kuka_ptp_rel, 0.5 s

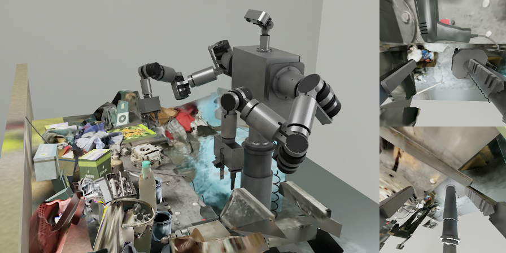R joints 156 -66 39 72 76 -101 -94, 429 -367 114, -8 31 -95, -74 -66 -15, 78. L joints -136 -54 135 -114 -61 116 -59, 381 455 181, 0 2 -100, 2 -100 -2, 78. Camera 940 1617 853, -32 -88 -34, -94 34 0

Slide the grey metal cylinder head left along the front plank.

R: PTP_REL {A1 2.18, A2 -12.48, A3 5.29, A4 -24.41, A5 -4.09, A6 12.75, A7 15.30}
